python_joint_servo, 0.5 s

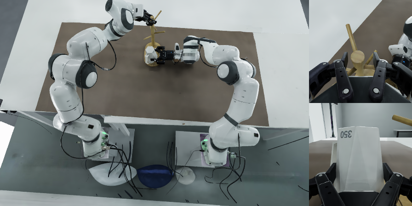R joints -7 50 33 -98 88 119 -145, 584 60 72, -3 100 0, 100 3 -1, 79. L joints -16 18 -15 -95 -44 149 66, 714 54 276, 41 -64 -65, -85 -53 -1, 53. Camera -212 0 1186, 35 1 -94, 6 -100 1
right.servo_j([-0.122, 0.866, 0.578, -1.704, 1.529, 2.072, -2.535])
right.gripper.move(0.079)
left.servo_j([-0.288, 0.313, -0.269, -1.651, -0.766, 2.601, 1.153])
left.gripper.move(0.053)

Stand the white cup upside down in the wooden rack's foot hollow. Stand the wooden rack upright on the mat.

right.servo_j([-0.103, 0.918, 0.562, -1.648, 1.507, 2.070, -2.536])
right.gripper.move(0.039)
